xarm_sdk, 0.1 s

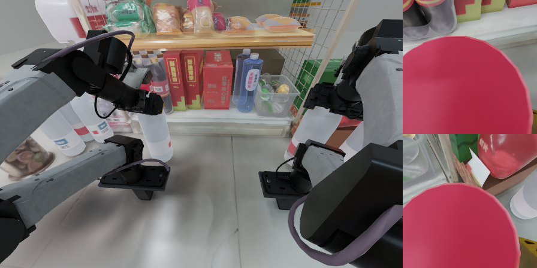R 162 -335 299, 62 -32 -72, -46 -89 0, 75. L 157 222 299, 68 -12 -73, -18 -98 0, 74. Camera -246 1 549, 74 9 -67, 8 -100 -4
right.set_servo_cartesian([161.9, -334.9, 298.7, -179.8, -44.0, -27.5])
right.set_gripper_position(679)
left.set_servo_cartesian([157.3, 221.5, 298.6, -179.6, -43.5, -10.9])
left.set_gripper_position(667)

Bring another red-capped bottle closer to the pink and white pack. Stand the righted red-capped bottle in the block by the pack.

right.set_servo_cartesian([171.4, -334.0, 299.7, -179.8, -44.0, -25.8])
right.set_gripper_position(316)
left.set_servo_cartesian([165.9, 218.0, 298.8, -179.6, -43.6, -11.3])
left.set_gripper_position(297)
